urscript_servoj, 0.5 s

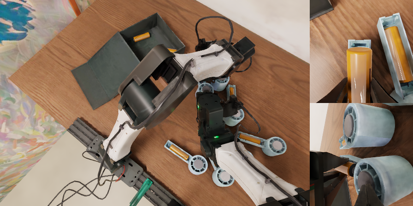R joints 54 119 65 21 23 90, 371 136 67, 77 38 -52, -33 -45 -83, 0. L joints -17 119 87 -46 -23 -59, 439 198 58, 29 33 -90, 72 -69 -2, 21. Camera 57 118 704, 26 21 -94, 61 -79 -1
servoj([0.9433, 2.0750, 1.1396, 0.3622, 0.3964, 1.5672]) # right
rq_move(255) # right
servoj([-0.2975, 2.0704, 1.5193, -0.7997, -0.4093, -1.0315]) # left
rq_move(199) # left

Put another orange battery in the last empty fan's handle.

servoj([0.9428, 2.0850, 1.1305, 0.3491, 0.3867, 1.5645]) # right
servoj([-0.2990, 2.0722, 1.5060, -0.7920, -0.4104, -1.0512]) # left
rq_move(230) # left
